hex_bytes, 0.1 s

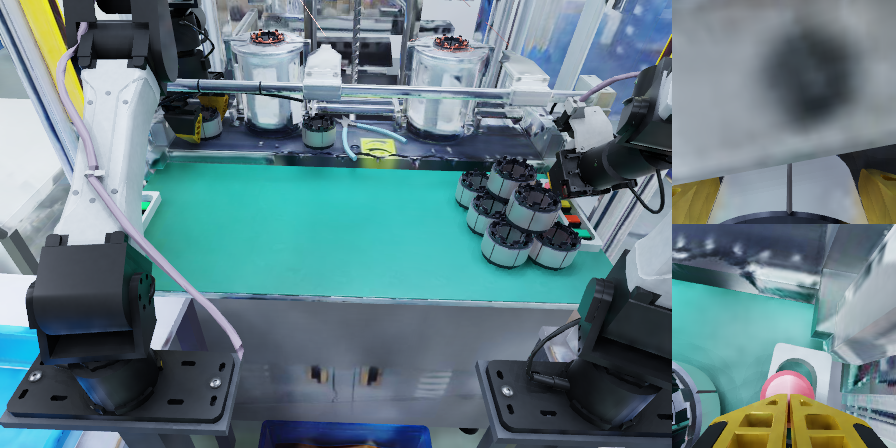R 363 362 541, -4 73 68, 99 -7 14, 0. L -234 362 700, 7 100 -4, 29 2 96, 71. Camera 376, 1 64 77, 100 -2 0

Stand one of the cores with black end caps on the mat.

800800800800800800FFF7F88038028008008004C7
